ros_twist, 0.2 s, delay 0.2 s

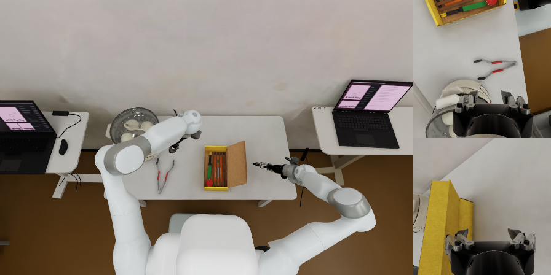R 499 -313 125, 37 60 -71, 1 -76 -65, 89. L 509 177 328, -4 36 -93, -96 25 13, 54. Camera 58 -16 1413, 43 1 -90, 3 -100 0

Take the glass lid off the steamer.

right_twist: {linear: {x: 0.000, y: 0.000, z: 0.000}, angular: {x: 0.00, y: 0.00, z: 0.00}}
right_gripper: {position: 0.089}
left_twist: {linear: {x: 0.077, y: 0.114, z: 0.007}, angular: {x: 0.16, y: -0.12, z: 0.05}}
left_gripper: {position: 0.055}
